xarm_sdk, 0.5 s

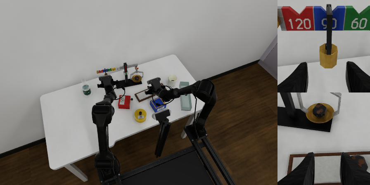R 366 -145 150, 81 2 -58, 0 -100 -3, 25. L 563 115 157, 96 -14 -26, -14 -99 0, 39. Camera -316 243 1181, 53 -23 -81, -40 -92 0
right.set_servo_cartesian([366.3, -144.5, 150.1, -176.6, -54.5, -2.6])
right.set_gripper_position(223)
left.set_servo_cartesian([562.5, 114.6, 157.1, -179.9, -75.1, -8.4])
left.set_gripper_position(344)

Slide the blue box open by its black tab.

right.set_servo_cartesian([290.4, -180.9, 129.5, -176.8, -48.1, 1.4])
right.set_gripper_position(217)
left.set_servo_cartesian([562.6, 114.7, 157.1, -180.0, -75.0, -8.3])
left.set_gripper_position(355)
